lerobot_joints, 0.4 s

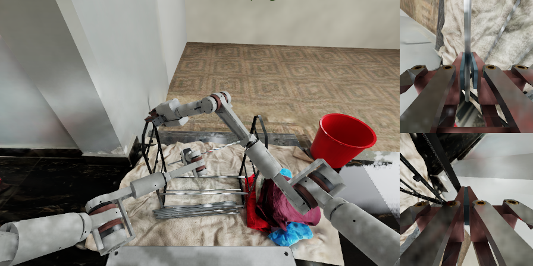R joints 152 -102 -126 -60 44 62 -106, 679 205 561, 44 71 -54, 29 46 84, 0. L joints -121 -109 146 -41 20 68 3, 735 95 220, 53 22 -82, -76 -32 -57, 8. Torso joints 106. Base. Camera 113 1 1051, 71 0 -71, 0 -100 0
{"right_j1.pos": 152.4, "right_j2.pos": -102.4, "right_j3.pos": -125.6, "right_j4.pos": -60.1, "right_j5.pos": 44.3, "right_j6.pos": 61.6, "right_j7.pos": -106.0, "right_grip.pos": 0, "left_j1.pos": -120.6, "left_j2.pos": -108.8, "left_j3.pos": 146.3, "left_j4.pos": -40.8, "left_j5.pos": 20.5, "left_j6.pos": 68.0, "left_j7.pos": 2.6, "left_grip.pos": 10, "t1.pos": 105.8, "forward.pos": 0.0, "left.pos": 0.0, "turn_left.pos": 0.0}

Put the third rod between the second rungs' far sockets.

{"right_j1.pos": 153.4, "right_j2.pos": -102.8, "right_j3.pos": -125.9, "right_j4.pos": -59.2, "right_j5.pos": 44.1, "right_j6.pos": 63.3, "right_j7.pos": -105.8, "right_grip.pos": 0, "left_j1.pos": -121.7, "left_j2.pos": -109.5, "left_j3.pos": 146.4, "left_j4.pos": -36.9, "left_j5.pos": 20.6, "left_j6.pos": 63.9, "left_j7.pos": 3.2, "left_grip.pos": 0, "t1.pos": 105.8, "forward.pos": -0.1, "left.pos": 0.2, "turn_left.pos": 0.0}
